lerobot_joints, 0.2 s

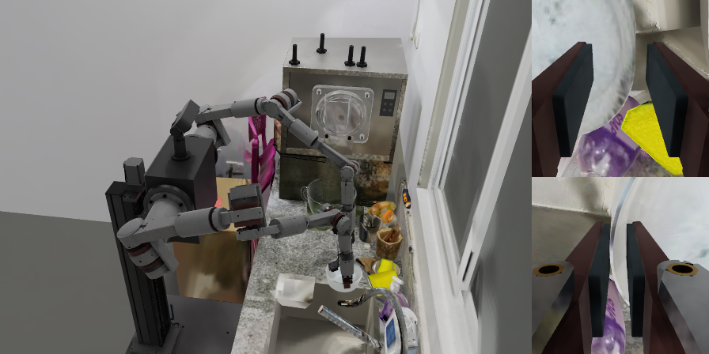R joints 26 80 -36 -75 -52 -56 38, 650 -177 387, 11 21 -97, -20 96 19, 8. L joints 157 -111 -100 -47 -16 -53 -3, 652 -62 392, 10 -30 -95, 21 94 -27, 27. Torso joints 601. Base. Head 3 41. Camera 569 -1390 1631, -13 81 -56, 99 16 0
{"right_j1.pos": 25.5, "right_j2.pos": 79.9, "right_j3.pos": -36.4, "right_j4.pos": -75.3, "right_j5.pos": -51.7, "right_j6.pos": -56.0, "right_j7.pos": 37.6, "right_grip.pos": 10, "left_j1.pos": 157.5, "left_j2.pos": -110.9, "left_j3.pos": -99.6, "left_j4.pos": -46.6, "left_j5.pos": -15.8, "left_j6.pos": -52.9, "left_j7.pos": -3.1, "left_grip.pos": 35, "t1.pos": 601.1, "forward.pos": 0.0, "left.pos": 0.0, "turn_left.pos": 0.0, "pan.pos": 2.8, "tilt.pos": 41.2}

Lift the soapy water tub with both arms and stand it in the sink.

{"right_j1.pos": 25.5, "right_j2.pos": 79.9, "right_j3.pos": -36.4, "right_j4.pos": -75.3, "right_j5.pos": -51.7, "right_j6.pos": -56.0, "right_j7.pos": 37.6, "right_grip.pos": 0, "left_j1.pos": 157.3, "left_j2.pos": -110.7, "left_j3.pos": -99.8, "left_j4.pos": -47.1, "left_j5.pos": -15.9, "left_j6.pos": -52.4, "left_j7.pos": -3.1, "left_grip.pos": 40, "t1.pos": 601.1, "forward.pos": 0.0, "left.pos": 0.0, "turn_left.pos": 0.0, "pan.pos": 2.7, "tilt.pos": 41.2}
